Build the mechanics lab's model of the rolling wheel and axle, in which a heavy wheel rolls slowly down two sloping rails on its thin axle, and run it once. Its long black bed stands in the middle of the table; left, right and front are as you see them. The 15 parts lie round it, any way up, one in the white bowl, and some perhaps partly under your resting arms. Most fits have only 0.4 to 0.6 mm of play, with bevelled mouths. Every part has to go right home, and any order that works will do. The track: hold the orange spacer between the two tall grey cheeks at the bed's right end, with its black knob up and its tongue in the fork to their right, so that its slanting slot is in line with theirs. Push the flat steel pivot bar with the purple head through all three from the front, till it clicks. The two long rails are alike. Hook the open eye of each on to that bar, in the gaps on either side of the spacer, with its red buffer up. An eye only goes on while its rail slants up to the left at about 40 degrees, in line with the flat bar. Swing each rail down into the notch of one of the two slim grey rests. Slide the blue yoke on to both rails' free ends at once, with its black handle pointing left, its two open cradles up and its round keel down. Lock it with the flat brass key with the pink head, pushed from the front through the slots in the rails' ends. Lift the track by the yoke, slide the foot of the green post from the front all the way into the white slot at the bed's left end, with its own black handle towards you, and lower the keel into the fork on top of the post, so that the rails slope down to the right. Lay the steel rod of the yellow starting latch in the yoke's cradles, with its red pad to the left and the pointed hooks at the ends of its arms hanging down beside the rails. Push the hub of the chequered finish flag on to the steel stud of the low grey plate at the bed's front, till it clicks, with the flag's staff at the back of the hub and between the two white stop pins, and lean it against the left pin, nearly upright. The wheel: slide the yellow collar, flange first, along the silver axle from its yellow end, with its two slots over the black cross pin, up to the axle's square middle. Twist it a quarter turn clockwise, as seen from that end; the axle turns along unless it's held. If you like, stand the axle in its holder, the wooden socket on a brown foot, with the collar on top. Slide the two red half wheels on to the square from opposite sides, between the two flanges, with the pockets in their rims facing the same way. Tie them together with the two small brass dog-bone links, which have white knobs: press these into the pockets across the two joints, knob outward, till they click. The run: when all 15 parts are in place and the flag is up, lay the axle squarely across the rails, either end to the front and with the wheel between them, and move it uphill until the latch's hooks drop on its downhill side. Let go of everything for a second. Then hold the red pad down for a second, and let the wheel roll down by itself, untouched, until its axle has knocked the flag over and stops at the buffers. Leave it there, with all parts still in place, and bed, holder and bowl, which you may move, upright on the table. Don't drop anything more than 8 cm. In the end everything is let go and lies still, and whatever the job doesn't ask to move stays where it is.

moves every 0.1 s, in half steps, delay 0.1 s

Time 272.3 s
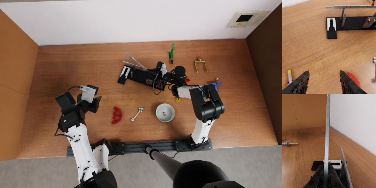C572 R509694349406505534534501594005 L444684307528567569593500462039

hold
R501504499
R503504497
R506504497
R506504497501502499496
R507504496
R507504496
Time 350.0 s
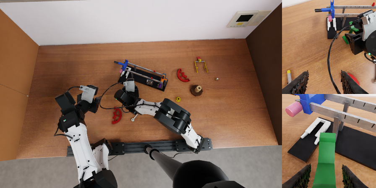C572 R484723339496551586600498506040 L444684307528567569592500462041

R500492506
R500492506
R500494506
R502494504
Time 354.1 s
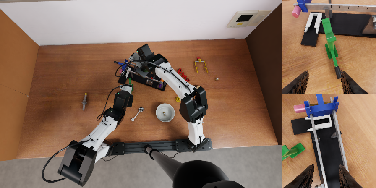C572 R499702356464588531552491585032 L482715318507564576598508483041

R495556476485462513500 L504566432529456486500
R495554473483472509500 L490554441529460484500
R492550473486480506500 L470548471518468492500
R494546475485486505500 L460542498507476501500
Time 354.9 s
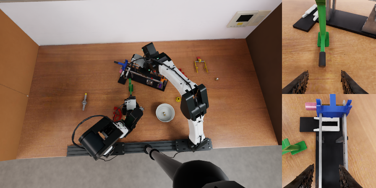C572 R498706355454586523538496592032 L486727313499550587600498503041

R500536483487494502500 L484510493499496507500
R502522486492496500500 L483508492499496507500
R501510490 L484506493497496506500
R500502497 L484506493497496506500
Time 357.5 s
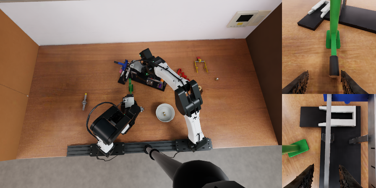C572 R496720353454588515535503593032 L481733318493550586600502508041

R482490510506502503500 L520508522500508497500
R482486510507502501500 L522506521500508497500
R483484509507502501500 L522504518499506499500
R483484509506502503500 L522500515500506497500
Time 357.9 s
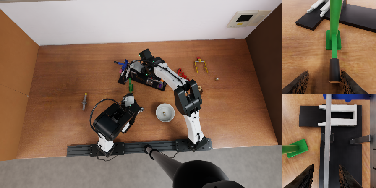C572 R495721353455588515535503594032 L482734320493550586600501507042

R485484510506502503500 L520500514500506497500
R488486510506502503500 L517502511499506499500
R492490506 L517502511499506499500
R497496503 L517500511499506499500
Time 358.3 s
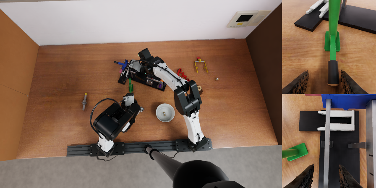C572 R494719354454587517536501593032 L482734321494550587600501507042

L514502508
L509502503
L504502501
hold
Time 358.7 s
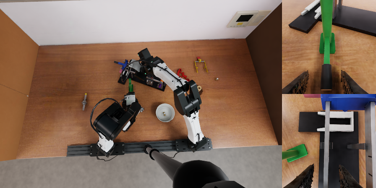C572 R493719355454587517536501593032 L484734321496550586600501505042

hold
hold
hold
R500498500500500500468 L500500500500500500460
R500498500500500500468 L500500500501500499460
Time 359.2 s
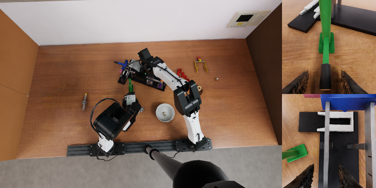C572 R493719355454587517536501593007 L484734321496551586600501504016

R500500500500500500491 L500500500500500500483
L500500500500500500489
L500500500500500500489
L500500500500500500489
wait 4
R504496501500502503496 L499496499
R506492503 L499490499
R506482503505502510496 L496474502503498500490
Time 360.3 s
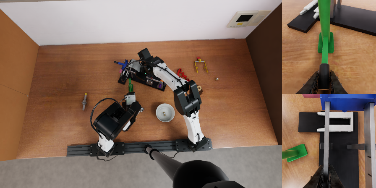C572 R493719355454587517536500593005 L484734322496551586600501504013

R503472500505500515496 L494458503
R504464496508500521496 L471432519514486494490
R504452496506500525496 L451408537527476489490
R506444494506500528496 L419390547536466488490
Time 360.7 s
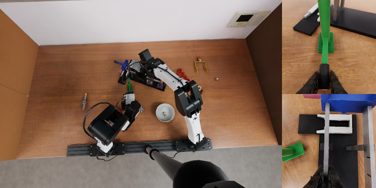C572 R493718355450584521536499593005 L481728324493549587600499509013

R507438493506498531496 L395382547542458490490
R507440487508496530496 L374400546534468499490
R507442484506494528496 L364428539519482509490
R507452484503494523496 L410490522496522518490
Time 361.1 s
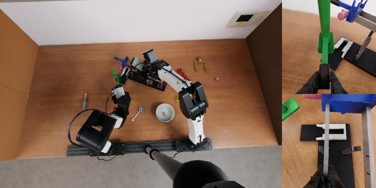C572 R493712356440576526538499592005 L460714333474534590595493530013

R505458486502494518496 L473534511479558522490
R507466487502496513496 L528560494472580518490
R507470487502496510496 L550572482472584512490
R507472487503496508496 L556566470476578505490
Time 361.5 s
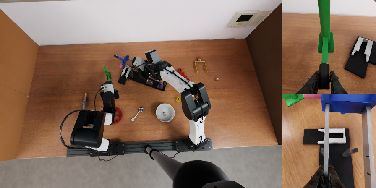C572 R493710356437573526538500593005 L452720335491543590600503508013

R505472489502496507496 L553556465482570502490
R505474489502496507496 L549540466489560497490
R505474489502496507496 L544532468493554496490
R504476490502496507496 L542524476494544494490
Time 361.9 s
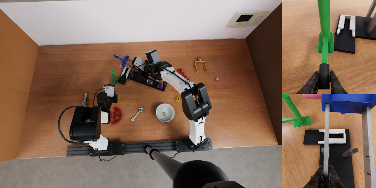C572 R494709355435571525537501593005 L456728331518552584597503478013

R503480494 L539518485497536494490
R503486497 L538506498501526496490
R501488499 L533498512503518497490
R503490500 L527494518504512498490
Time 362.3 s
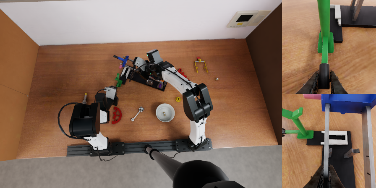C572 R494708354433570524535501594005 L459731330526553581595501468013

R503490503 L522492518504508498490
R503492503 L520494514503508497490
R503494503 L519492509503506497490
R503494503 L519492507503506497490
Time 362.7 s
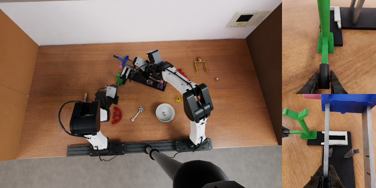C572 R494708354433570524535501594005 L460731332527553581595501468013

R501494501 L518492504503506497490
R501494501 L516492504503506497490
R501496501 L516492504503506497490
L516492504503506497490
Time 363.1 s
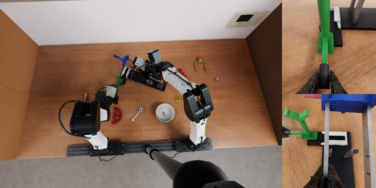C572 R494707354433570525535501594005 L460731332528553580594501467013

L516492504503506497490
L510494504
L506496503
L501498501
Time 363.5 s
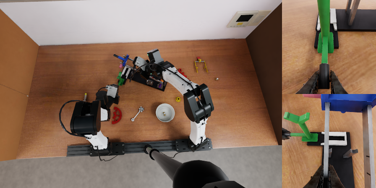C572 R494707354433570525535501593005 L462731333530552580594500465013

hold
hold
hold
hold
hold
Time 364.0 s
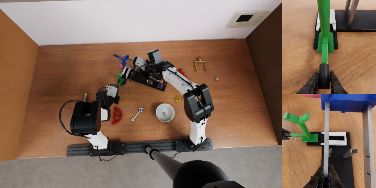C572 R494707354433570525536501593005 L462731333530552580593500464013

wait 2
L500500503
L502500504
L503500511
L506500517
L506502517
L505504515
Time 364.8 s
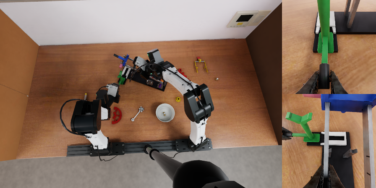C572 R494707354433570525536501593005 L463730335532550580593501463013

L502506510
L500506508
L499506510
L497506511
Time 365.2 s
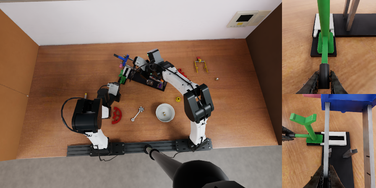C572 R494707354433570525536500593005 L464730337533550580593500462013

L496506510
L497508509
L497508509
L496508507497496503490
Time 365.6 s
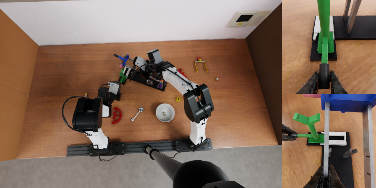C572 R494707354433570525536500593005 L465730339533550580593500462013

L494508503
L493508502
L493508502
L493506502
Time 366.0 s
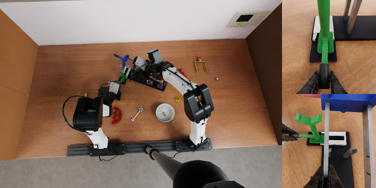C572 R494707354433570525536500593005 L465731339533550580593500462013

L493506502
L494504500
L497504500
L497504500
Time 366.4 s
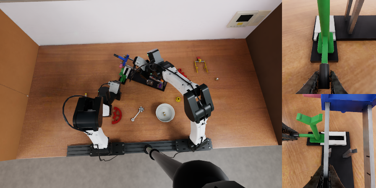C572 R494707354433570525536500593005 L465731339532550581593501463013

L499504499
L499504499
hold
L494502494
L490502490
L485502483499496501490
L484502474
L487502473
L487502473
L487504476
L492504482
L495506487
L497506489
L497506492
L497506497
L496506499
L497506503
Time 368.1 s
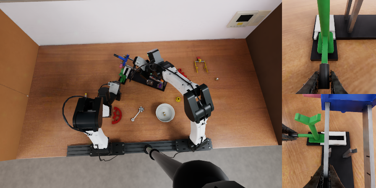C572 R494707354433570525536500593005 L465731338531550581593501463013

L497508503
L500502506
hold
hold
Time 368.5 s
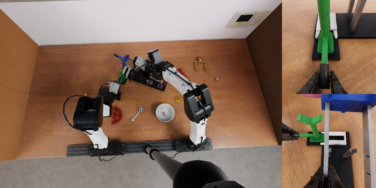C572 R494707354433570525536500593005 L464732339530551581593502465013

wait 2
L501500501
L502500504
L502500507
L502498507
L503498508
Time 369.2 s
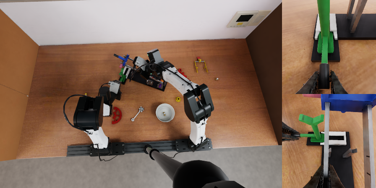C572 R494707354433570525536500593005 L465732340530551581593501464013

L503498511
L503498508
L502496507
L502496504
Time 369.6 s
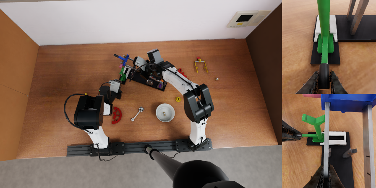C572 R494707354433570525536500593005 L465732341530551580593501464013

L502496504
L501498501
hold
L502498504
L503498508
L505498515
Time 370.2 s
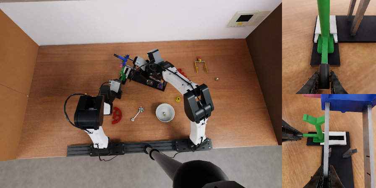C572 R494707354433570525536500593005 L465732342530551580593501464013

L508498518
L508498521
L508498521
L508498521
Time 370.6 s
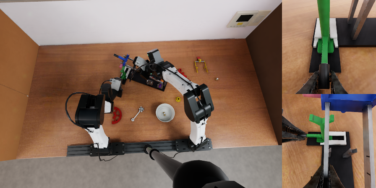C572 R494707354433570525536500593005 L467732345530551580593501464013

L508498521
L508498521
L508498521
L508498521
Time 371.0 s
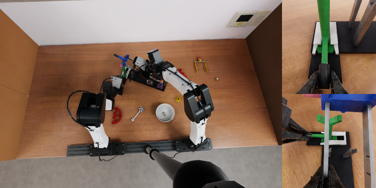C572 R494707354433570525536500593005 L468732349530551580593501464013

L508498521
L505498515
L503498514
L505498515
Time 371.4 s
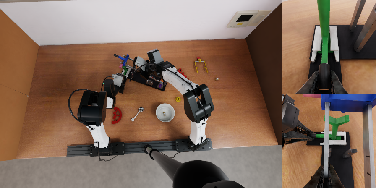C572 R494707354433570525536500593005 L469732351530551580593501464013

L505498515
L505498513
L503498511
L503498508
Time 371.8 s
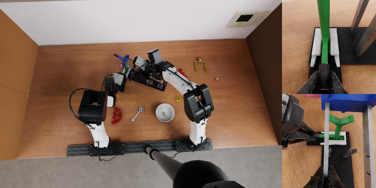C572 R494707354433570525536500593005 L470732353530551580593501464013

L500498506
L500498506
L500498506
L500498506
L502498507
L500498506
L500498506
L500498503
L500500500
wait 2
L500500500500500500528
L500500500500500500528
L500500500500500500520
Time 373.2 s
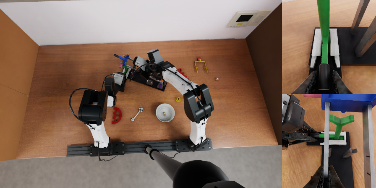C572 R494707354433570525536500593005 L470732353530551580593501464039

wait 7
R496504499500500497496
R493506496498498496496
R494512500498500493496
R496516504498500490496
R496520504497502489496
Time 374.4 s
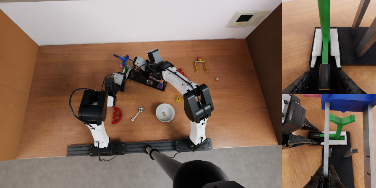C572 R494707354434571524535501594005 L470732353530551581594501465039

R497524506497502486496
R497526506497502486496
R496526507497502486496
R499524507498504487496
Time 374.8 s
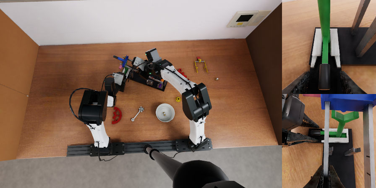C572 R494709354437575522534502594005 L470732353530551581594501465039

R499522507500504489496
R499518507500504492496
R500516506500504492496
R499516504500502494496
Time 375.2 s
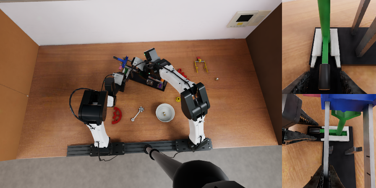C572 R493710354439577521535501594005 L470732353530551581594501465039

R499514504500502494496
R499514504500502494496
R499512504
R500510503
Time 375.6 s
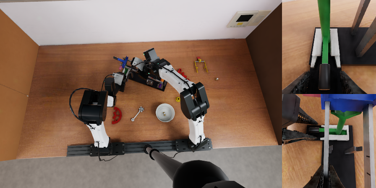C572 R493711354441578522535500594005 L470732353530551581594501465039

R500508503
R499506501
R499506501
R500504500
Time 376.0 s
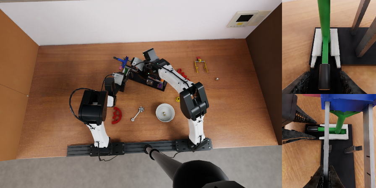C572 R494712355442578522536500593005 L470732353530551581594501465039

hold
hold
R500502500500500500528
R500502500500500500528
R500502500500500500518
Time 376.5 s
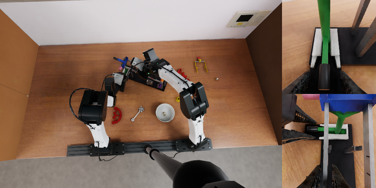C572 R493712355442578522536500593031 L470732353530551580594501465039

hold
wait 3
R500504497
R500504497
R500504497
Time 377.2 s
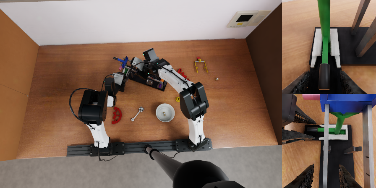C572 R493711355442578523536500593031 L470732353530551580594501465039

R501504496
R501504496
R501504496
R500504497
R500504497
R501504499
R501504499
R501504499
R501504499
R501504499
R501504499
R501504499
R501504499
R501504499
R501504499
hold
R501504499
R501504499
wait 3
